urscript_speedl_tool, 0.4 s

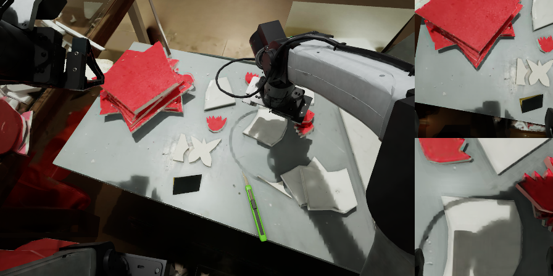R 140 486 351, 15 94 29, 87 1 -48, 97. L -237 249 259, 7 89 46, 99 0 -14, 98. Camera 566, -6 87 48, 100 7 0

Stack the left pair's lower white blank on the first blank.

speedl(in_tool([-0.063, -0.018, -0.007, -0.11, 0.00, 0.24]), a=5) # right
rq_move(0) # right
speedl(in_tool([0.000, 0.000, 0.000, 0.00, 0.00, 0.00]), a=5) # left
rq_move(0) # left
